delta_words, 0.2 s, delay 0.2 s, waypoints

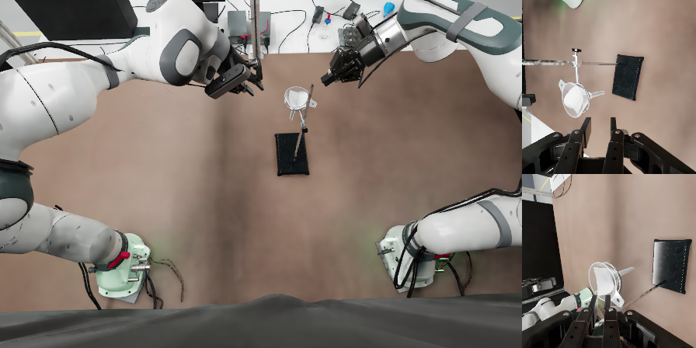R 205 649 606, -74 66 -14, 67 74 -2, 13. L -18 640 563, 51 85 11, -84 52 -16, 29. Camera 1054, 0 91 40, 100 0 0

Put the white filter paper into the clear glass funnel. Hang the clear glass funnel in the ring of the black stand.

R right 30 up 23 near 1 ccw 1 tipright 3 open 31 L ccw 1 open 1
